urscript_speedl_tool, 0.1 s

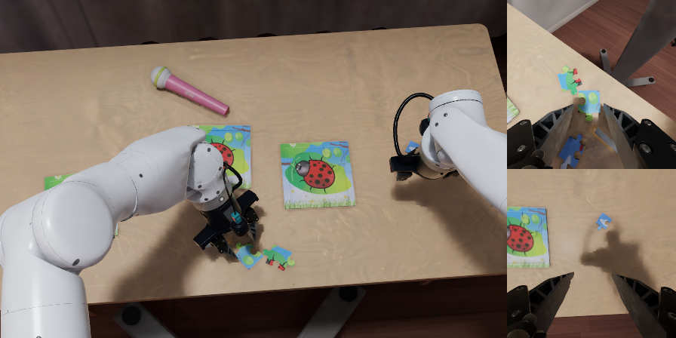R 319 988 381, 6 100 7, 100 -7 5, 57. L -23 1061 265, 36 86 -38, -72 -1 -70, 46. Camera 1091, 0 93 37, 100 0 0

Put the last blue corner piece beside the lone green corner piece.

speedl(in_tool([0.000, 0.000, 0.000, 0.00, 0.00, 0.00]), a=5) # right
rq_move(77) # right
speedl(in_tool([-0.011, -0.006, 0.024, 0.02, 0.02, 0.01]), a=5) # left
rq_move(116) # left
